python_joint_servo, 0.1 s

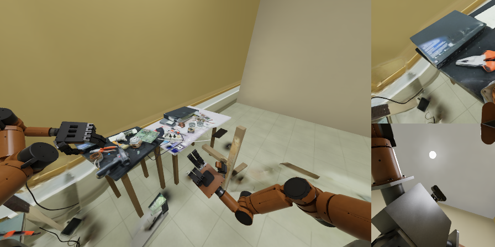R joints 139 -84 -31 43 -74 -83 136, 474 -105 198, -36 0 93, -15 -99 -6, 102, tips -93 -61 159, -142 -169 148, -118 -190 145, -37 -90 42, -19 -109 35. L joints 21 49 -137 -43 -55 114 98, 666 627 113, 19 22 -96, 79 -62 2, 95, tips -93 65 156, -136 165 151, -112 185 148, -36 90 43, -18 109 35. Torso joints 417. Base. Camera 91 -1 657, 85 0 -53, 0 -100 0
right.servo_j([2.425, -1.462, -0.537, 0.755, -1.296, -1.456, 2.376])
right.gripper.move(0.102)
right.move_thumb(-0.093, -0.061, 0.159)
right.move_index(-0.142, -0.169, 0.148)
right.move_middle(-0.118, -0.190, 0.145)
right.move_ring(-0.037, -0.090, 0.042)
right.move_little(-0.019, -0.109, 0.035)
left.servo_j([0.371, 0.860, -2.384, -0.750, -0.963, 1.986, 1.710])
left.gripper.move(0.095)
left.move_thumb(-0.093, 0.065, 0.156)
left.move_index(-0.136, 0.165, 0.151)
left.move_middle(-0.112, 0.185, 0.148)
left.move_ring(-0.036, 0.090, 0.043)
left.move_little(-0.018, 0.109, 0.035)
torso.move(0.417)
base.move(0.000, 0.000, 0.000)

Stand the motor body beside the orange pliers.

finish()
